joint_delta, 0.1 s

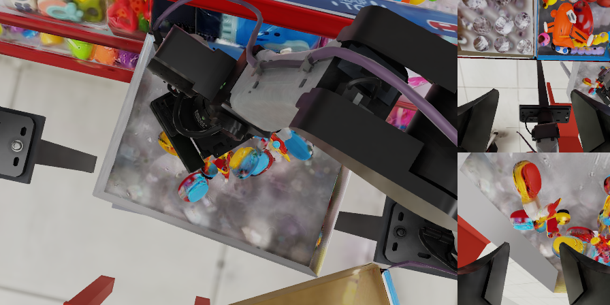R joints 71 126 54 -6 -14 29, 52 15 118, -16 26 -95, 66 -69 -30, 61. L joints 12 86 109 -87 5 9, 276 360 538, 45 1 -89, 3 -100 1, 87. Camera -5 5 948, 7 -2 -100, 22 -98 4

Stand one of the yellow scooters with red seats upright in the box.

R479558537596483482499
